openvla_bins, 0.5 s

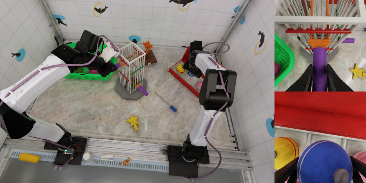R 342 -124 949, 30 15 94, 75 57 -33, 68. L -109 -111 724, 49 4 87, 64 66 -39, 18. Camera 829, 2 -52 -85

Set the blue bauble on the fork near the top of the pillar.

112 122 106 137 114 108 177 128 128 128 128 128 128 1
